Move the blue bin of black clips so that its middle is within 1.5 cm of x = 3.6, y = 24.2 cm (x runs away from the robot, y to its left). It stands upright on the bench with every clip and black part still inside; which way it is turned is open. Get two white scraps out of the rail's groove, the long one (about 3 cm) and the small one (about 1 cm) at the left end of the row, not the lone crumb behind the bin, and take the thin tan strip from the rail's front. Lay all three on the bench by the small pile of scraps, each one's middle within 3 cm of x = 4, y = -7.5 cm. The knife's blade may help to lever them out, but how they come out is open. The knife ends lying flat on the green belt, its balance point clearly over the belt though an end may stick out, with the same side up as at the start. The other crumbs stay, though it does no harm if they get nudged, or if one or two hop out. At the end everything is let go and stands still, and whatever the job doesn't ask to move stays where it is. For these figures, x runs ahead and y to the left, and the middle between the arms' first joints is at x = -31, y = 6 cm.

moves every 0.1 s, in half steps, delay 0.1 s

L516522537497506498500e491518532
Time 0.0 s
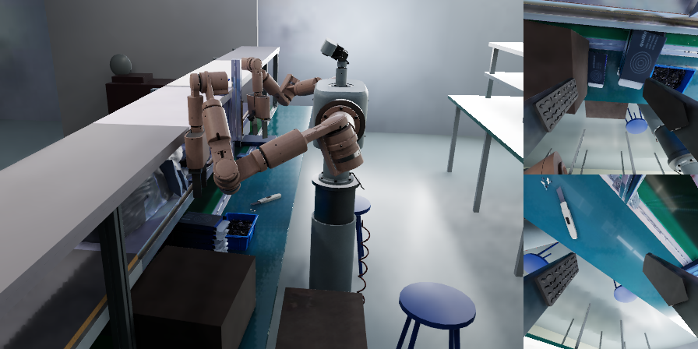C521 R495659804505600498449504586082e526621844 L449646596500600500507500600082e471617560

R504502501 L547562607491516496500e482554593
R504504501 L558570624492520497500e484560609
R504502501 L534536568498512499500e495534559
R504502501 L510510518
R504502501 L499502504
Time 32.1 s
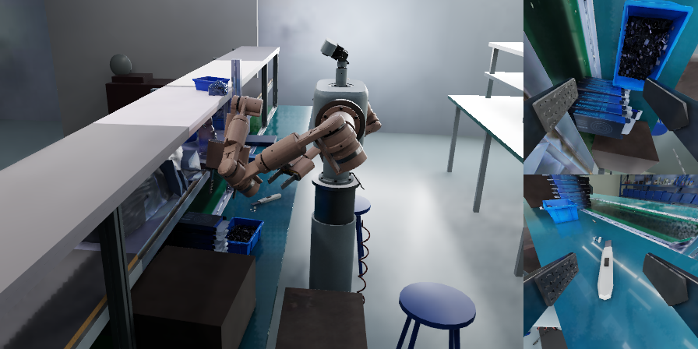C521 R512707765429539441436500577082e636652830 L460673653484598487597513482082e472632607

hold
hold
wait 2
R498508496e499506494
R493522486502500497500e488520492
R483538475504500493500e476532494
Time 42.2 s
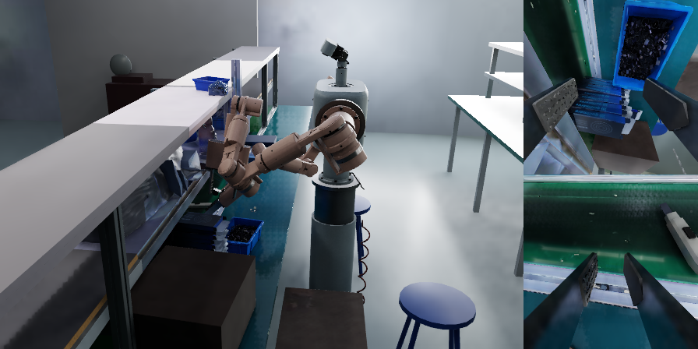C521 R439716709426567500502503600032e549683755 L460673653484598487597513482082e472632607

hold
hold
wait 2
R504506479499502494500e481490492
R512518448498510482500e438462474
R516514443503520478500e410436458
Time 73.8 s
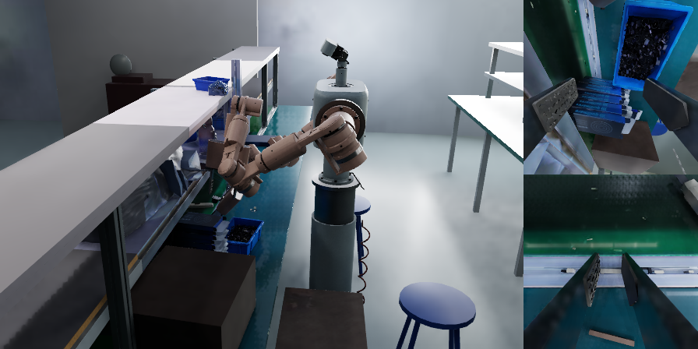C521 R442721700435576510515500599026e528670753 L460673653484598487597513482082e472632607

R500474500
R512450510
R526430522
R515456517
R501488506
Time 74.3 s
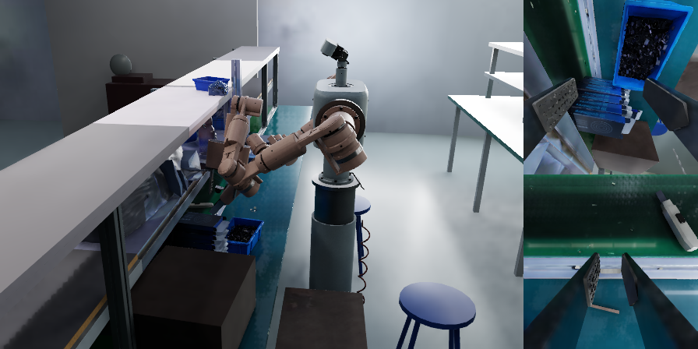C521 R446710702436576509515501599026e527669755 L460673653484598487597513482082e472632607

hold
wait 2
R509502504500504500500e504502498
R535508516501514498500e512508493
R567514532502526497500e522514488
R593516544502534497500e532520485
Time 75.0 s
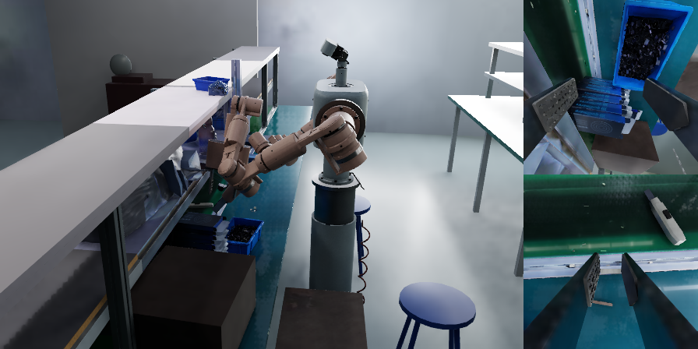C521 R453711707438576517526500596026e529671754 L460673653484598487597513482082e472632607

R607512549502540497500e537522484
R612506547501542498500e538520479
R606500543501540503500e535518483
R588496534501532503500e530514486
R555496519499518502500e520508492
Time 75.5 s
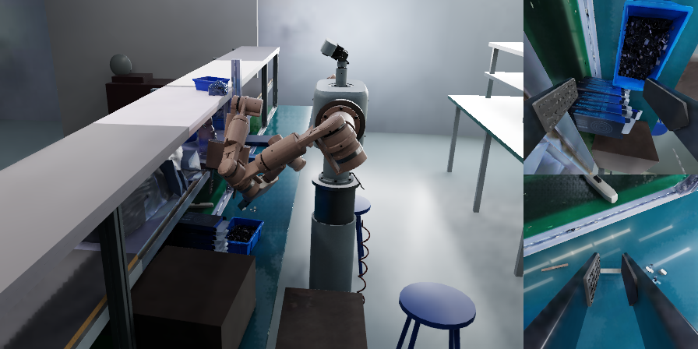C521 R480712719448576539560500580026e536675751 L460673653484598487597513482082e472632607

R520500506499506502500e507504497
hold
hold
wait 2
R493514517500490500500e501512532
R485540548500472500500e507534595
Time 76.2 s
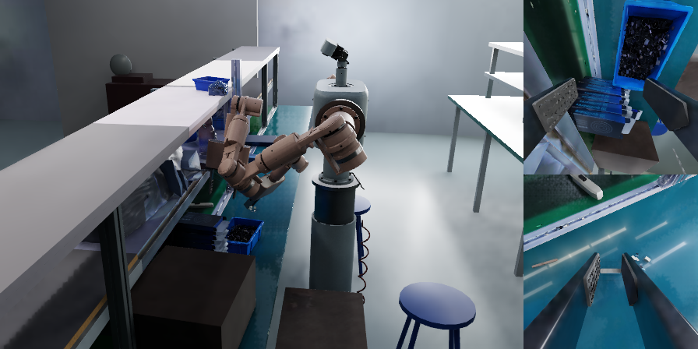C521 R482713721447576538559501581026e539677753 L460673653484598487597513482082e472632607

R490546558501470498500e514536610
R499526538501486498500e511518560
R502508511
hold
hold
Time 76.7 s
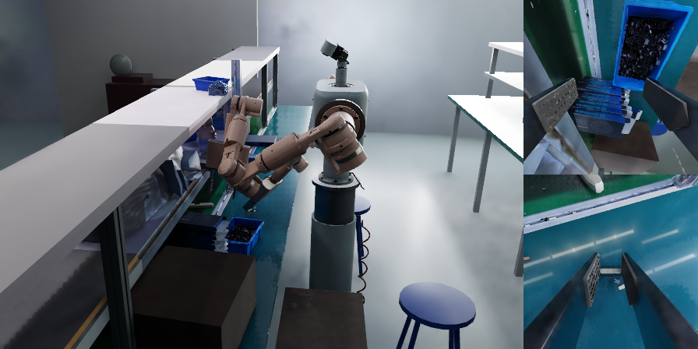C521 R481719728443576531548500588026e540682766 L460673653484598487597513482082e472632607

hold
hold
R500500500500500500514
R500500500500500500505
hold
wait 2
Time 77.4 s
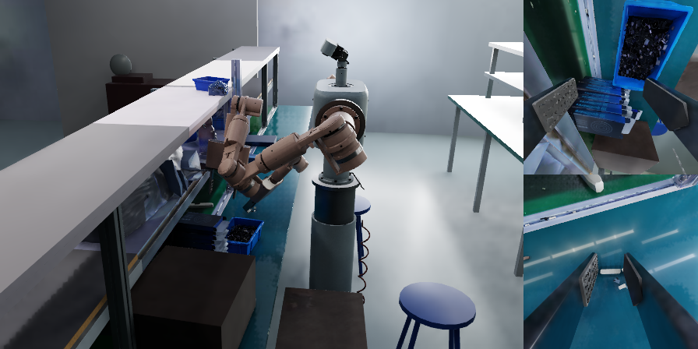C521 R481719728443576531548500588031e540682766 L460673653484598487597513482082e472632607

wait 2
R500488500
R498476499
R493458488
R488442478e486482460
R490462482e496490469
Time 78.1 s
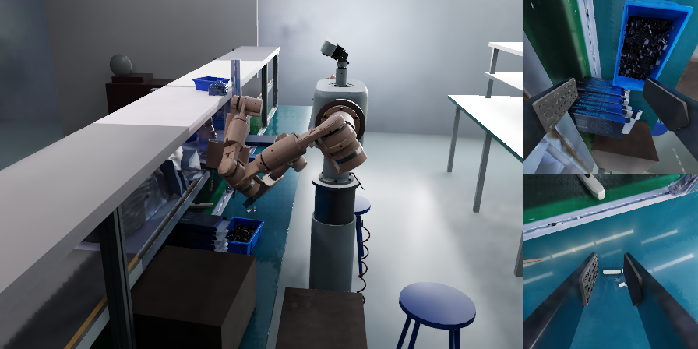C521 R480713727443576531547500588031e538680764 L460673653484598487597513482082e472632607

R497490493
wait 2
Re500500500
R499502497501498498500e501500498
R498502496503494495500e502500497
R494502494503490492500e501500496
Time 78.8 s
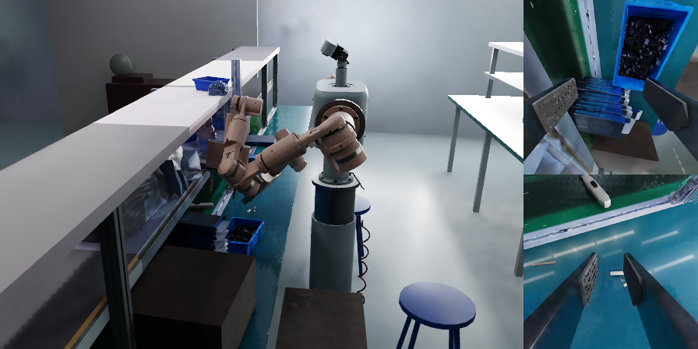C521 R479710725444577530545498589031e538679760 L460673653484598487597513482082e472632607

R494506491502488489500e501500496
R492508490503486488500e502498494
R492508487504484486500e501498491
R492508487504480486500e501498491
R491508485503478485500e503498492
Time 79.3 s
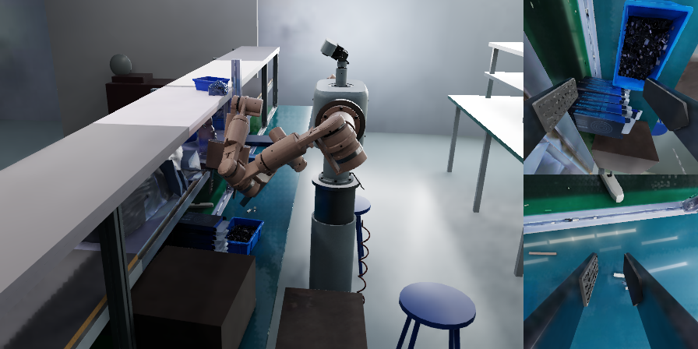C521 R477711722448582525530490595031e538678758 L460673653484598487597513482082e472632607

R489510483502476482500e502498489
R488510482502474482500e503496488
R489510481502472482500e503496488
R490510479501470484500e503496488
R488512478499468483500e502498489
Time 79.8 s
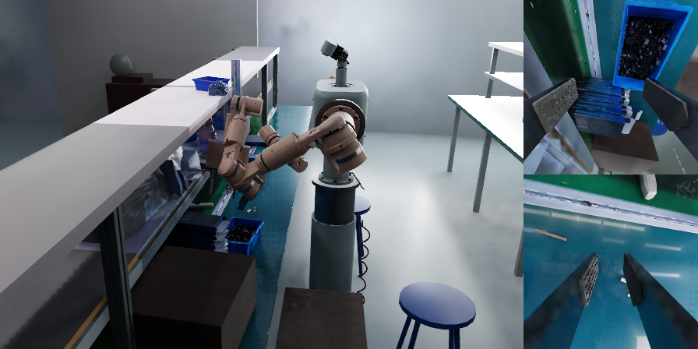C521 R473714718457589515501484599031e538678756 L460673653484598487597513482082e472632607

R488512478497466483500e502496489
R488510478495466485500e502496489
R488510478494466487500e502496487
R488510475493464488500e502496487
R488510475492464490500e502494487
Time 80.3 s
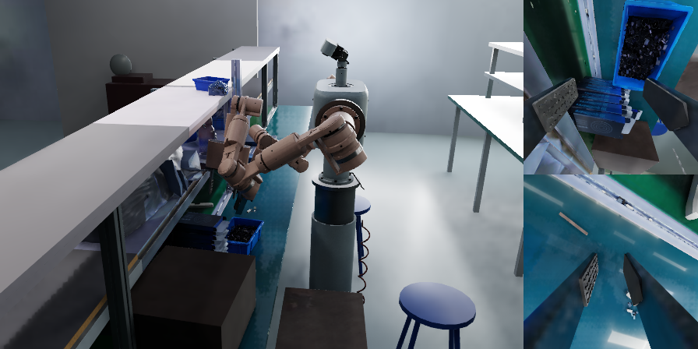C521 R470717712466594501468487594031e539677753 L460673653484598487597513482082e472632607

R488508475491464492500e500494488
R488508475490464493500e500494488
R488508475491466496500e500494488
R488506475489468498500e500494488
R488504475488468500500e499494490
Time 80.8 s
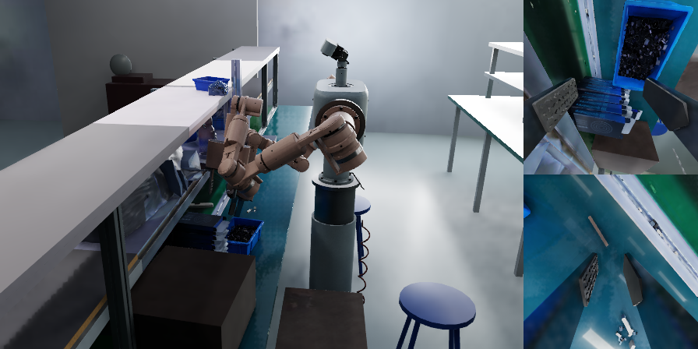C521 R466719705474595482434496575031e539676750 L460673653484598487597513482082e472632607

R488504478488470500500e501494491
R489502481487472501500e500496493
R490502479488474504500e502496494
R489502481488476504500e502496494
R489502483489478505500e500496493
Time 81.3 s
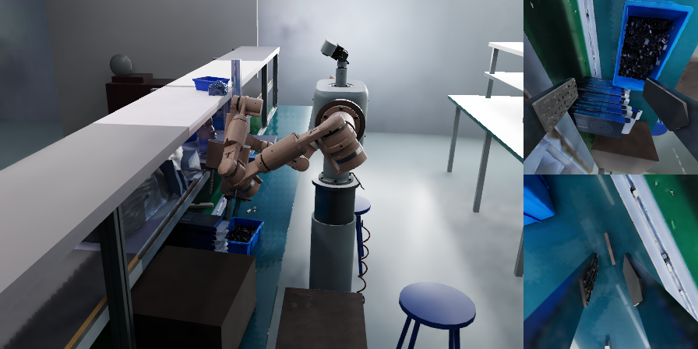C521 R463720701479592468417500555031e540675749 L460673653484598487597513482082e472632607

R490500486489480505500e502496494
R493500486489482505500e501498496
R492500487492486504500e501498496
R494500491494490506500e501498496
R496498492495492504500e501500498
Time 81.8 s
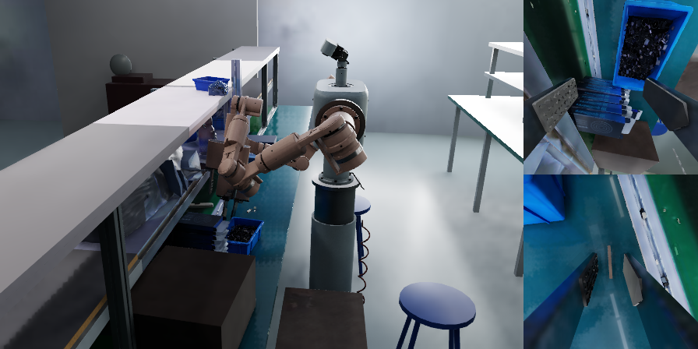C521 R461720697481588457408500540031e540674747 L460673653484598487597513482082e472632607

R497500493496494502500e498498499
R498500496e498498499
Re500500500
hold
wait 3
R499500497500498500483
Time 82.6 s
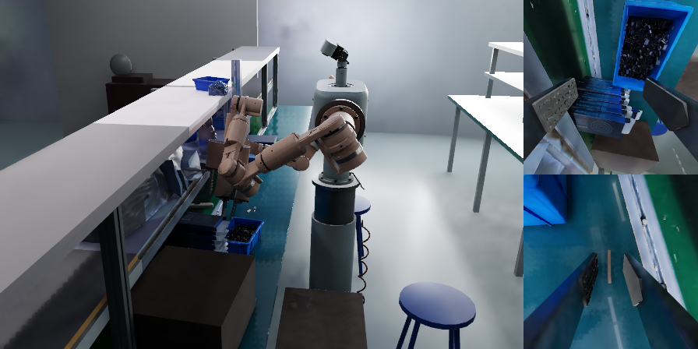C521 R460720696481587454407499537031e540674748 L460673653484598487597513482082e472632607

R499500497500498500483
R499500497e490506527
R499500494e485508533
R497502501502496501500
R498502499
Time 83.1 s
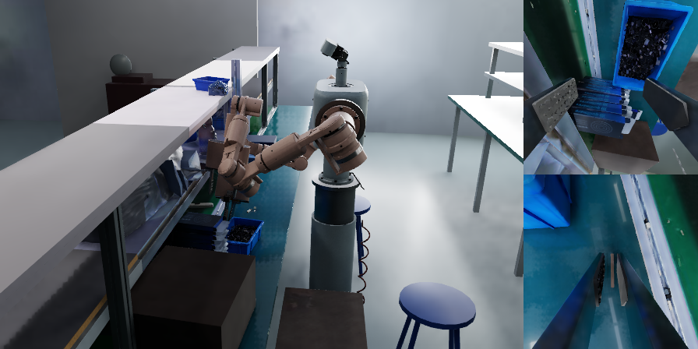C521 R461720695482587454407500535014e538675751 L460673653484598487597513482082e472632607

R499500497
R499500497e490504527
R500502500e488506533
R498504506
R498504503
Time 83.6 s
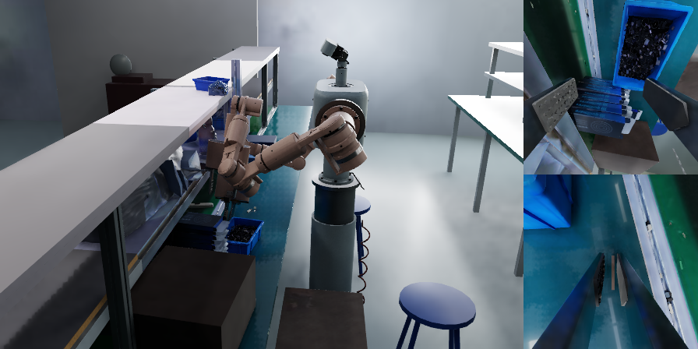C521 R461721694482587453406499535014e536675755 L460673653484598487597513482082e472632607

hold
Re492502523
R500502500e489504528
R498504503
R499504502
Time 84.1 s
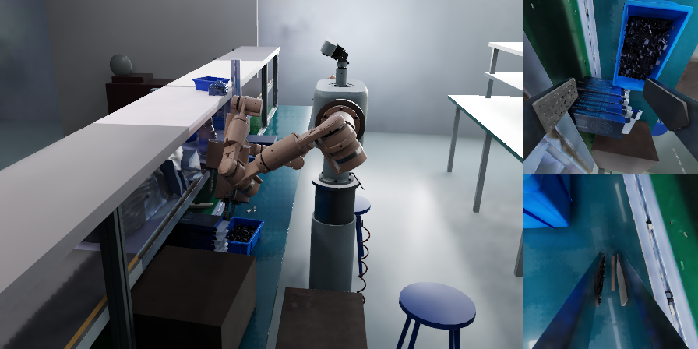C521 R461721694482587454406499534014e535676759 L460673653484598487597513482082e472632607

hold
R500502500
R500502500e493502522
R500502500e491502525
R499504504
R499504502
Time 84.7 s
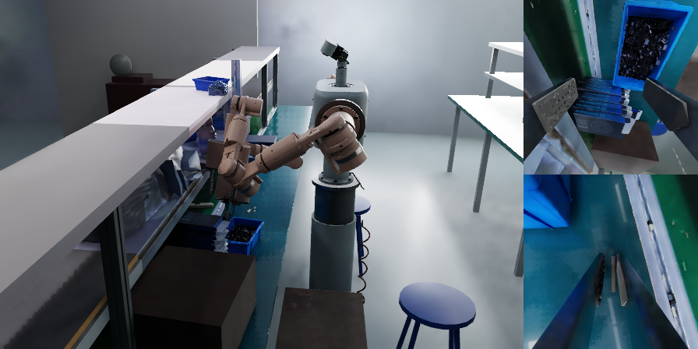C521 R461721693482586453406499534014e534676761 L460673653484598487597513482082e472632607

R500500500
hold
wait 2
R499502502500500500486
R500502500500500500486
hold
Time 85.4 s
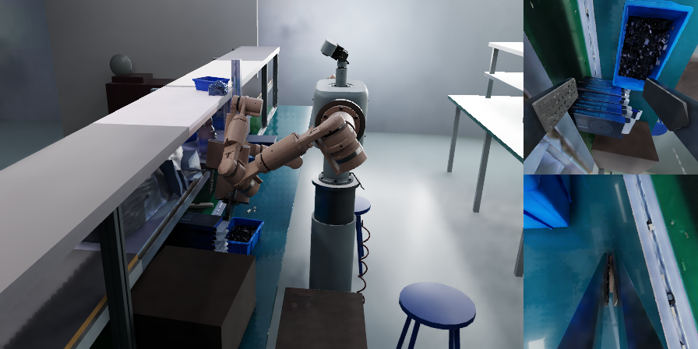C521 R461721693482587453406499535003e534676761 L460673653484598487597513482082e472632607

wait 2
R500494500
R500490500
R503482499
R508476498
R518466502e492500516
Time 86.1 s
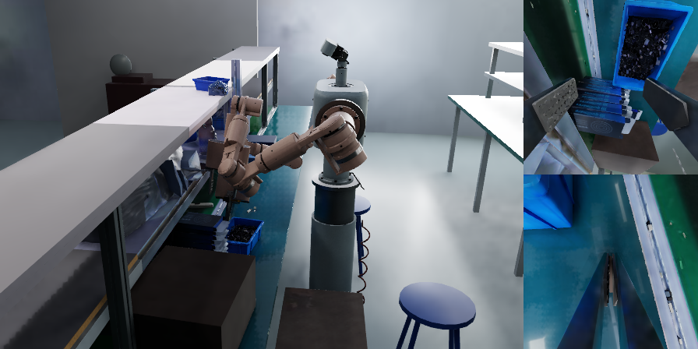C521 R461720694482587454406499535003e533676762 L460673653484598487597513482082e472632607

R524458504e491500521
R513474506
R502492501
hold
hold
